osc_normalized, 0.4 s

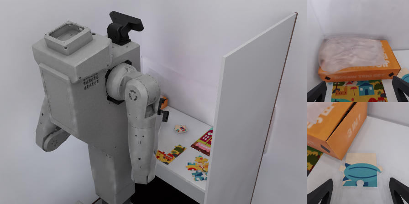R 490 79 33, 69 38 -62, 42 -90 -7, 74. L 441 246 153, 93 0 -35, -1 -100 -2, 89. Camera -856 -979 1307, 64 52 -56, 64 -77 0

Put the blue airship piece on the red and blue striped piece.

[0.012, 0.047, -0.006, -0.010, -0.003, -0.026, -0.65, 0.000, 0.000, 0.000, 0.000, 0.000, 0.000, -0.99]
